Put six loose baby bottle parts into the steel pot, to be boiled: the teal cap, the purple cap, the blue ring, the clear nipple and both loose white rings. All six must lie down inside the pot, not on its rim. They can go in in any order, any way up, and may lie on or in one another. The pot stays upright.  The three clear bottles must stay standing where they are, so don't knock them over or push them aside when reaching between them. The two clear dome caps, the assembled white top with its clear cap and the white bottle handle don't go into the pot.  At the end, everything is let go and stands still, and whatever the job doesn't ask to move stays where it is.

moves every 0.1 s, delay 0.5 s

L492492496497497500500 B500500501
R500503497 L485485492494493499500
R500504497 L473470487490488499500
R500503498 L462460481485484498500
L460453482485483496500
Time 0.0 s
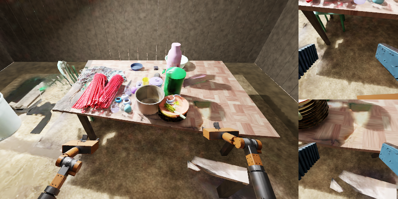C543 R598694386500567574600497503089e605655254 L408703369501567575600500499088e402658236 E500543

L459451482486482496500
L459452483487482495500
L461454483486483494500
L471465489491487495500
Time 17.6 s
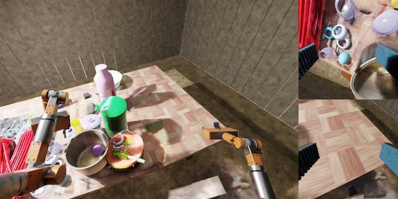C543 R601692387501567574600497501089e605654255 L367680356478596482572528564086e402635297 E500543

L497510497
L499505499
hold
hold
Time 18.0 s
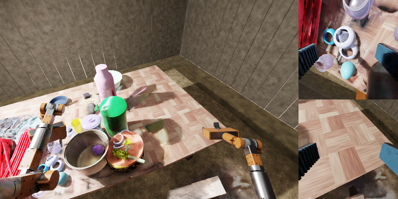C543 R601692387501567574600497501089e606654254 L361696353478596481571529564086e397638293 E500543

hold
L496510496
L493519492
L491526489
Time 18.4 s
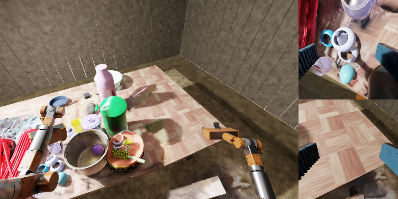C543 R601692387501567574600497501089e606654254 L361698353478596481571529564086e397638292 E500543

L489531488
L492526491
L495520494
L497514496
L498510497
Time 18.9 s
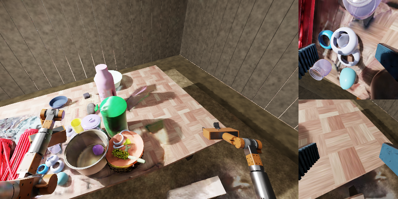C543 R601692387501567574600497501089e606654254 L358705351478596481571529564086e396640290 E500543

L498507498499500500468
L498505498499500500468
L499503500500500500478
L500501500500500500485
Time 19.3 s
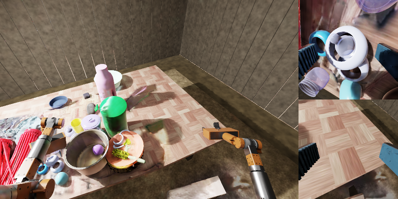C543 R601692387501567574600497501089e606654254 L355714348478596481571529564086e394641287 E500543

L501500500500500500485
L500500500500500500485
L495494502
L491487503
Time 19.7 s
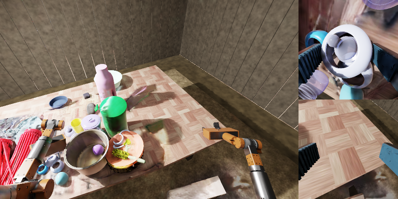C543 R601692387501567574600497501089e606654254 L355717347478596480570530565070e394641287 E500543

L493473504
L495462504502499500490
L510454504507497501490
L526448501510496503490
L537450503513494504490
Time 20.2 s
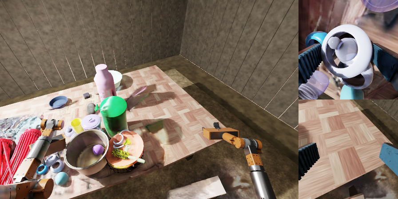C543 R601692387501567574600497501089e605654254 L353715347478595480571530564070e393641287 E500543

L543456501515493504490
L549461502515492506490
L551465503515491507490
L557473506514492506490
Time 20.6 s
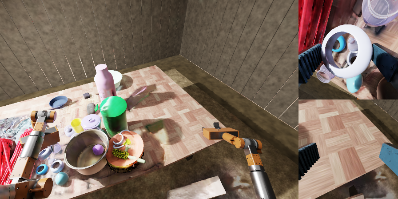C543 R601692387501567574600497501089e606654254 L355694349476596488567525570070e396642285 E500543

L560481507513492506490
L558499509509494504490
L555516511505497503490
L538537510502499502490
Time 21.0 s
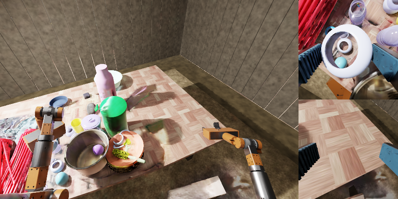C543 R601692387501567574600497501089e606654254 L375675349467594506554513583070e413646280 E500543

L522554509
L505559504
L495560501
L493550500
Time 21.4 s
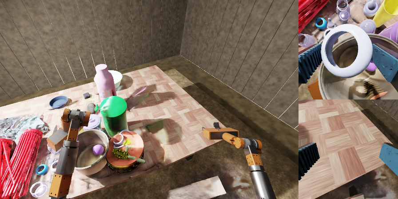C543 R601692387501567574600497501089e606654254 L399673353459590516545505589070e430648274 E500543

L494540499
L495529500
L496521500
L497515500
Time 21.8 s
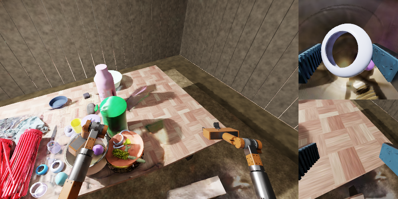C543 R601692386501567574600497501089e606654254 L405698357459590518546503589070e433649269 E500543

L498511500
L499507500500500500514
L499506500500500500514
L499503500500500500509
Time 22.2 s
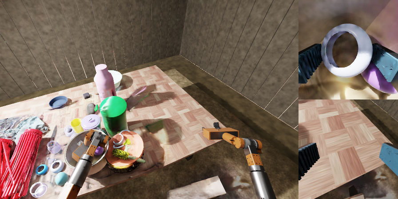C543 R601692386501567574600497501089e606654254 L403711357459590517546504589070e430650266 E500543

hold
hold
hold
L502491499
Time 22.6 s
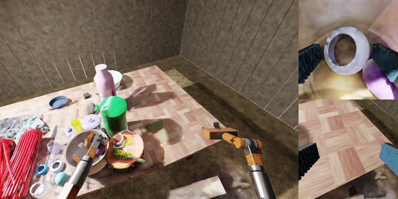C543 R601692386501567574600497501089e606654254 L403715358459590517546504589083e429651266 E500543

L505481498
L509464498
L511450497
L511443494
L510440492
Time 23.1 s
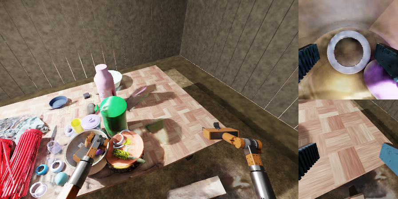C543 R601692386501567574600497501089e606654254 L402714357459590517546504589083e430651266 E500543

L498446480501507499500
L487452469501515498500
L477470458500526497500
L468483453499535496500
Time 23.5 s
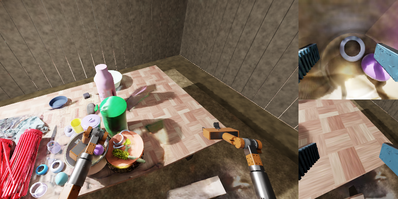C543 R601692386501567574600497501089e606654254 L405695354458590516545506589083e433650266 E500543

L463500449498539497500
L461512451498542498500
L462528454497538499500
L464538459497534499500
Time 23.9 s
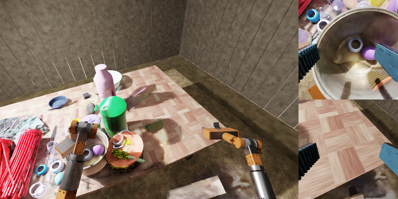C543 R602692386501567574600497501089e606654254 L402674343468591526567502574083e427652258 E500543

L473547471497524500500
L479551483497513501500
L491539494498506500500
L495526501
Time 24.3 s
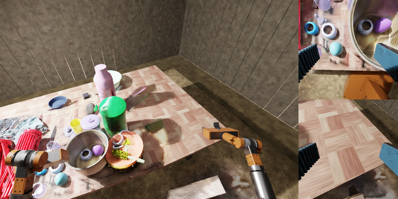C543 R601692387501567574600497501089e605654255 L388679323493593537598499521083e402655234 E500543

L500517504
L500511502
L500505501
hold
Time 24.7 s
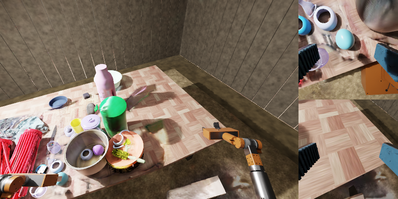C543 R601692387501567574600497501089e605654254 L379699314502594534600499496083e385650215 E500543

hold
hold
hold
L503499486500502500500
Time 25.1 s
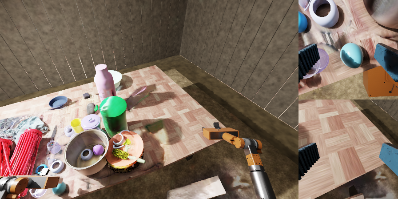C543 R601692386501567574600497501089e605654254 L378703316501594534600500496083e385650214 E500543

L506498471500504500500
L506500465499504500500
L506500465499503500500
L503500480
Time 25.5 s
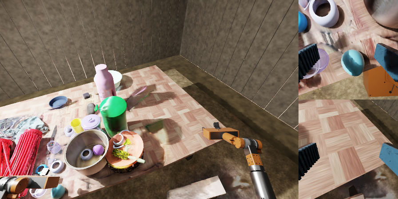C543 R601692386501567574600497501089e606654254 L378703316501594534600500496083e385649212 E500543

L501501494
hold
hold
hold
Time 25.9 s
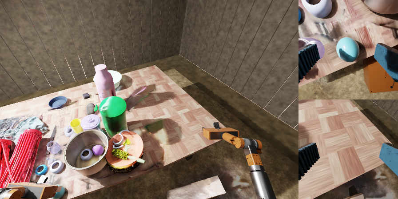C543 R601692386501567574600497501089e605654254 L381702304503594534599500490083e386647204 E500543

L499509503500500500492
L498519506501500500492
L498525508
L499529509
L500524508
L500518506
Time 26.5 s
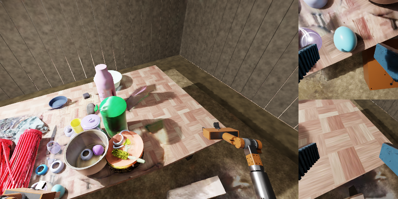C543 R601692386501567574600497501089e605654254 L381704302504594533599500490079e386646200 E500543

L501512504
L501509503
L500507503500500500470
L500505502500500500470
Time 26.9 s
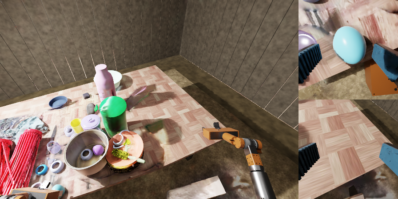C543 R601692386501567574600497501089e605654254 L380715305503594534600500491076e388647202 E500543

L500502501500500500481
L500500500500500500488
L501501500500500500488
L500501500500500500488
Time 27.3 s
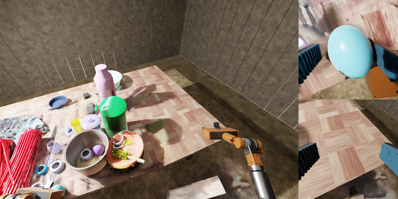C543 R601692386501567574600497501089e605654254 L380719307503594534600500491066e388648204 E500543

L500492499
L500484499
L500469501500501500490
L501455502500503500490
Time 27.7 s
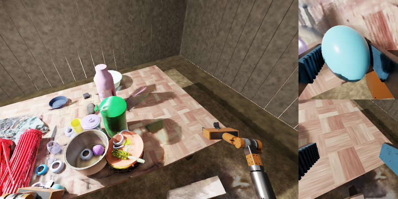C543 R601692387501567574600497501089e605654254 L380719308503594534600500491059e388648204 E500543

L504445508501512500490
L507440513502521500490
L513443522503531500490
L519447528503538500490
L524457534503541500490
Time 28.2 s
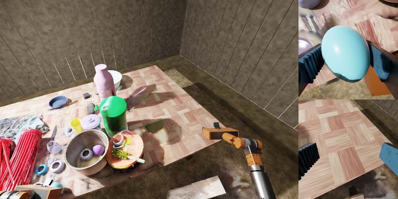C543 R601692386501567574600497501089e605654254 L382707307505594534599499488059e382646206 E500543

L529468539503543500490
L533482541502543499490
L536492543502543499490
L539505543502543498490
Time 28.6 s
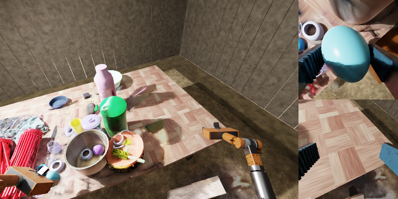C543 R601692387501567574600497501089e605654254 L388683315521593531584498446059e362640221 E500543

L542515542501542498490
L540527537501534498490
L539536532501528498490
L531548519499517499490
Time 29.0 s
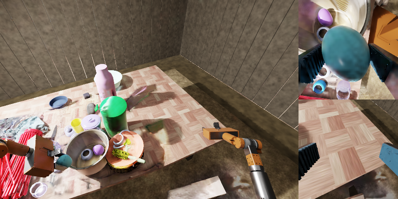C543 R601692386501567574600497501089e605654254 L404675330538592511531499405059e348630253 E500543

L524554511499507499490
L514548503
L509540498
L505530498
